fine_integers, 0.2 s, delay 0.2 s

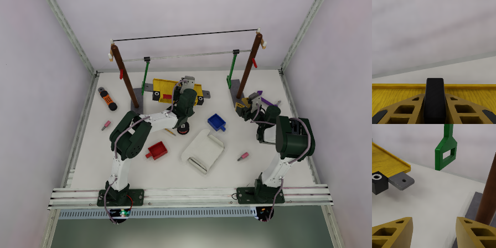R 417 -256 120, 82 57 -12, 57 -82 -1, 37. L 490 33 168, 97 13 -19, 7 -95 -30, 16. Camera -172 10 950, 50 0 -87, -1 -100 -1
41660,-25643,11964,-19955,-6159,-17670,3691,49016,3266,16826,-22227,1961,-17954,1591

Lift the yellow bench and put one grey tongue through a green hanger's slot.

41659,-25645,11976,-19951,-6163,-17678,3696,49127,3851,18099,-22090,1882,-18281,0
